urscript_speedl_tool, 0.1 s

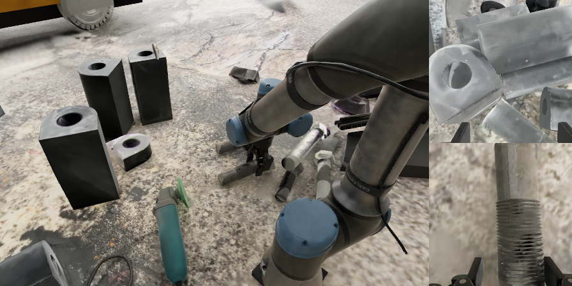R 136 674 697, -11 99 -5, -39 0 92, 63. L -673 298 24, -30 90 32, 71 -1 70, 88. Camera 713, 0 63 78, 100 0 0

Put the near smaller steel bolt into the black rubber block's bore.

speedl(in_tool([0.001, 0.004, 0.010, 0.00, 0.00, 0.00]), a=5) # right
rq_move(70) # right
speedl(in_tool([0.000, 0.000, 0.000, 0.00, 0.00, 0.00]), a=5) # left
rq_move(0) # left
